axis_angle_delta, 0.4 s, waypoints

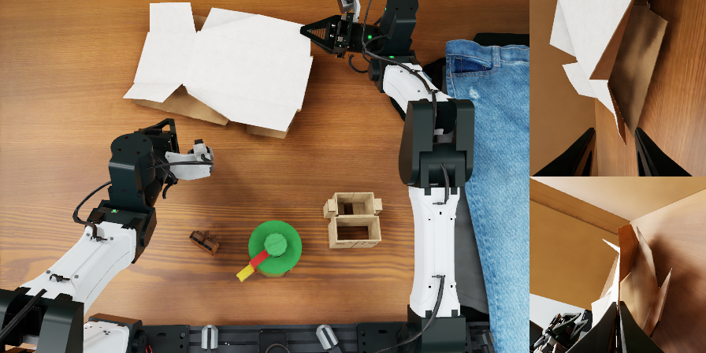R 597 -73 108, 19 98 -4, 35 -10 -93, 3. L 374 186 116, 87 -15 -47, -48 -1 -88, 31. Camera 29 35 866, 32 -3 -95, -1 -100 2

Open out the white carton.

right position: -0.6 0.7 -0.2; rotation: -0.07 0.88 0.48 1.3; gripper: 0.0
left position: -0.3 -1.3 -2.8; rotation: 0.61 0.24 -0.76 9.5; gripper: 3.0
